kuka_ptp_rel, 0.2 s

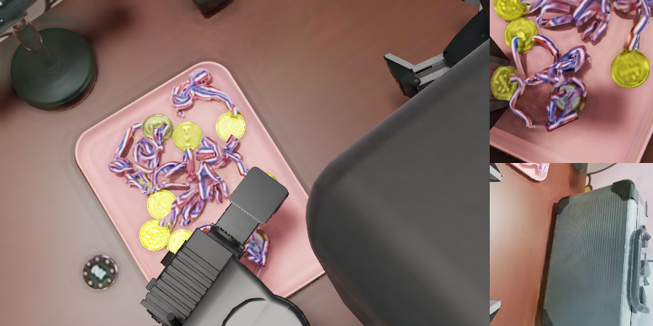R joints 57 -10 -3 -141 -7 28 4, 260 -224 148, 80 15 -58, 17 -99 -1, 107. L joints 10 24 -56 -115 -82 76 -84, 176 126 23, 0 0 -100, -96 -29 0, 35. Camera 132 101 946, 14 -11 -98, -60 -80 0

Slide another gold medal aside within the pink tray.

L: PTP_REL {A1 2.99, A2 0.52, A3 1.36, A4 -2.33, A5 -3.48, A6 -1.13, A7 -1.59}
L: GRIP(25.9)
